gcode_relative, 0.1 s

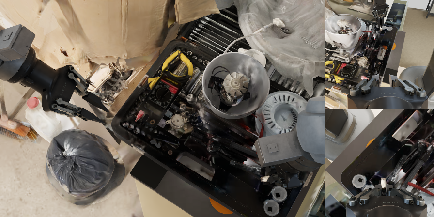R 359 -142 21, -3 6 -100, 88 47 0, 9. L 348 215 146, 0 -69 -72, -100 0 0, 23. Camera 99 15 874, 38 12 -92, 29 -96 0

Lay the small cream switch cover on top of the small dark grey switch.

T1 G91 G1 X0.1 Y-0.6 Z-1.1 A0.0 B0.0 C0.0 S4.3
T2 G91 G1 X0.0 Y0.0 Z0.0 A0.0 B0.0 C0.0 S24.0
